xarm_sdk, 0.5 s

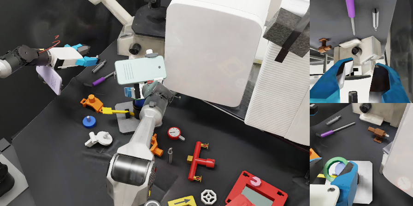R 474 20 157, 50 55 -67, 73 -69 -3, 51. L 541 273 143, 81 -14 -57, 21 97 6, 38. Camera -191 -482 1119, 53 34 -78, 54 -84 0
right.set_servo_cartesian([473.9, 20.0, 157.0, -177.7, -47.8, 44.9])
right.set_gripper_position(323)
left.set_servo_cartesian([541.2, 272.6, 143.4, 174.1, 54.9, 162.7])
left.set_gripper_position(242)

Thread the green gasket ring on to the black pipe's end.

right.set_servo_cartesian([482.6, 19.9, 157.3, -179.7, -49.5, 45.6])
right.set_gripper_position(67)
left.set_servo_cartesian([541.2, 272.6, 143.2, 174.2, 54.8, 162.9])
left.set_gripper_position(245)
